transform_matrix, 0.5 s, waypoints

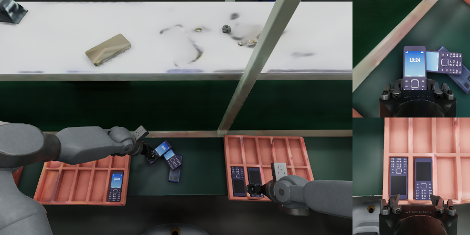R 299 -336 109, 19 -1 -98, -4 -100 0, 71. L 480 95 24, 13 -39 -91, -78 -60 15, 54. Camera 155 3 1024, 47 -1 -88, -1 -100 1
right matrix: 0.981 -0.040 0.187 0.299 -0.039 -0.999 -0.010 -0.336 0.187 0.003 -0.982 0.109; gripper: 0.071
left matrix: 0.607 -0.785 0.126 0.480 -0.697 -0.602 -0.389 0.095 0.381 0.148 -0.913 0.024; gripper: 0.054

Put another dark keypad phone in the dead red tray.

right matrix: 0.980 -0.039 0.194 0.299 -0.039 -0.999 -0.004 -0.336 0.194 -0.003 -0.981 0.109
left matrix: 0.604 -0.787 0.125 0.480 -0.698 -0.599 -0.393 0.098 0.384 0.150 -0.911 0.073; gripper: 0.013
